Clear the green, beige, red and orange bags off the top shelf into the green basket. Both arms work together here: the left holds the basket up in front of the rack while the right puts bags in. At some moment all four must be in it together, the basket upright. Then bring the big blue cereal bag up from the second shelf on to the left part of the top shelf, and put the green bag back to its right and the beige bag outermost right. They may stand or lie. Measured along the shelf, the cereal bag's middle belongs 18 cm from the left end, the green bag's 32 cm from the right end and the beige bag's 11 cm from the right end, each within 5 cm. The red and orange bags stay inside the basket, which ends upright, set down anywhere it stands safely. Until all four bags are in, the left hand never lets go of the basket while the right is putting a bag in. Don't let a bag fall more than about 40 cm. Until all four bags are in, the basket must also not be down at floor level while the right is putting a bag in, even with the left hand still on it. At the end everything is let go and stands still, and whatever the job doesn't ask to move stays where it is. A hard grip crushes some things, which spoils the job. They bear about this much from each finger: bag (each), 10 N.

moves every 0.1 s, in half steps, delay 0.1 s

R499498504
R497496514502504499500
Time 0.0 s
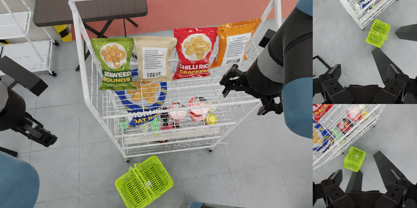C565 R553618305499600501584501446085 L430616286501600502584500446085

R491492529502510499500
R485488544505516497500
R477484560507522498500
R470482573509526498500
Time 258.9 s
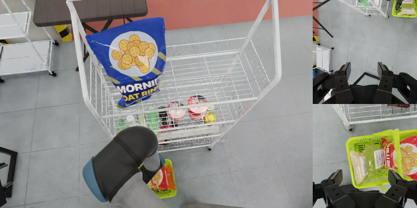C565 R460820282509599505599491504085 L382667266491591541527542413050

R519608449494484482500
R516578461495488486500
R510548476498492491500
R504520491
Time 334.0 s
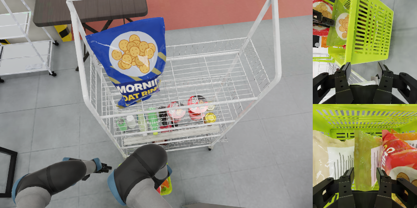C565 R472859276509600501598491515042 L418867294584553493447581477051

R505514495
R505514495
R505514495
R505514495
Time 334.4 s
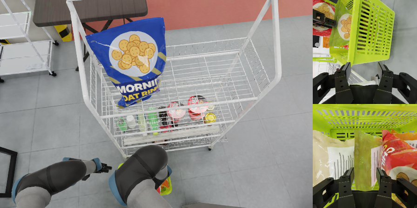C565 R472861276509600501598491515042 L418867294584553493447581477051

R505512495
R505512495
R505512495
R505510495
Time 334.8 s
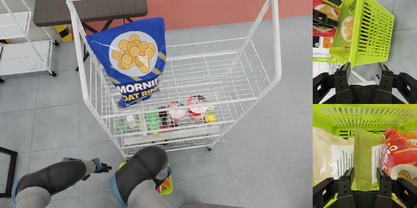C565 R472862276509600501598491515042 L418867294584553493447581477051

R505510495
R505510495
R505512495
R505512495
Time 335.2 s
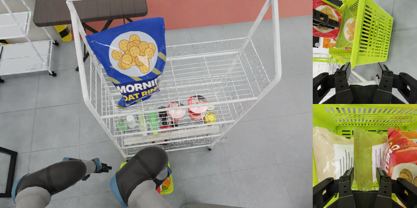C565 R472863276509600501598491515042 L418867294584553493447581477051

R505512495
R508512494
R508510494
R508510494
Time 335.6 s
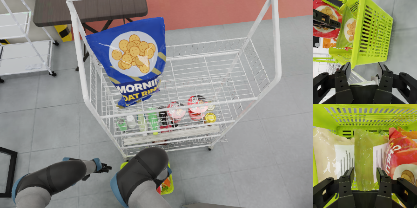C565 R472864276509600501598491515042 L418867294584553493447581477051

R506510493
R506512493
R508510494
R508508494
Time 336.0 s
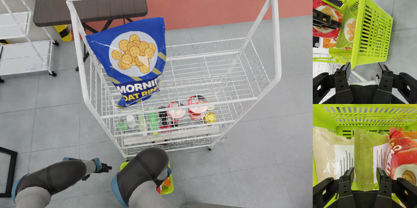C565 R472865276509600501598491515042 L418867294584553493447581477051

R508506494
R508506494
R508506494
R505504495
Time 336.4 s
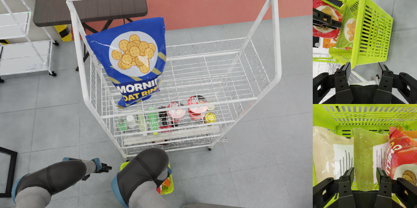C565 R472865276509600501598491515042 L418867294584553493447581477051

R502502499
hold
hold
hold
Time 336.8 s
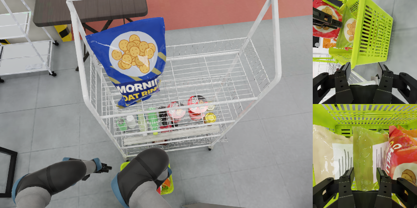C565 R472865276509600501598491515042 L418867294584553493447581477051

R500504500
R502506500501500496500
R502508500501500494500
R502508499502500492500
R500508498502500492500
R499506498
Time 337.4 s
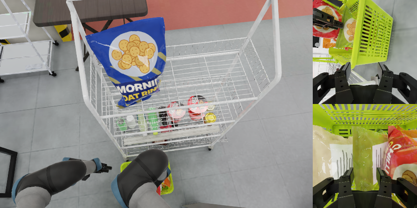C565 R473867276513599502598487515042 L418867294584553493447581477051

R500506498502498492500
R500506498500498490500
R500504498500500490500
R500504498500500490500
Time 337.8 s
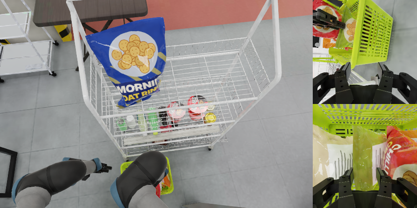C565 R473868276518598502597482515042 L418867294584553493447581477051

R502502499503500486500
R500502500502498490500
R500502498503500488500
R500504498503500488500
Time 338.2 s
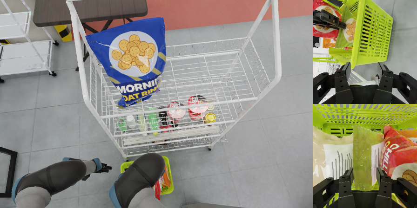C565 R474868276525597503596475515042 L418867294584553493447581477051

R502504499504500483500
R502504499502500484500
R502502499502500484500
R502504499502500484500
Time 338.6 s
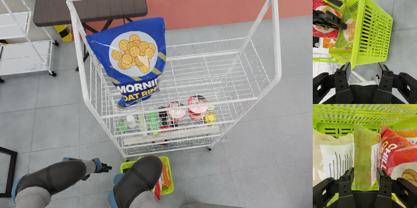C565 R474869276534594505593466514042 L418867294584553493447581477051

R502504499504498483500
R502504499502498482500
R503502497502500482500
R503502497502500484500
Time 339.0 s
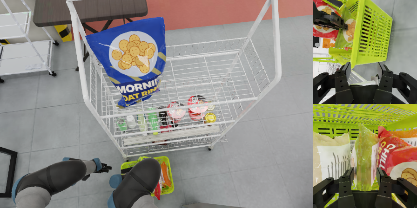C565 R474870276544590506589456514042 L418867294584553493447581477051

R503502497503500486500
R503502497502498490500
hold
hold
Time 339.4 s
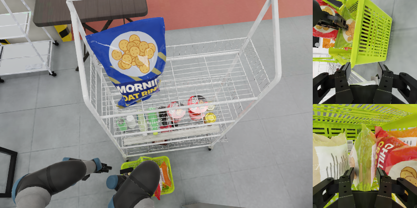C565 R475870276551586508585449513042 L418867294584553493447581477051

hold
hold
hold
hold
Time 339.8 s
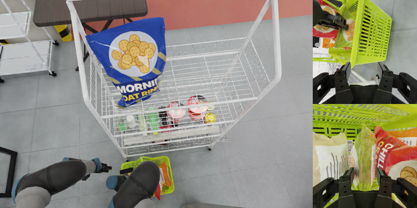C565 R475870276551586508585448513042 L418867294584553493447581477051

hold
hold
hold
hold
